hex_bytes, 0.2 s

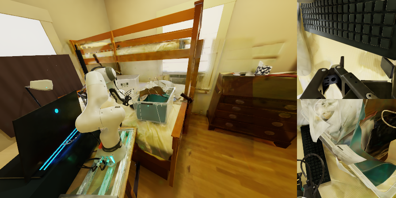R -301 609 1097, 52 68 52, -48 73 -48, 71. Camera 661, -4 46 89, 100 8 0

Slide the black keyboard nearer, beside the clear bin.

80D8207DD7FE7FB7F9322
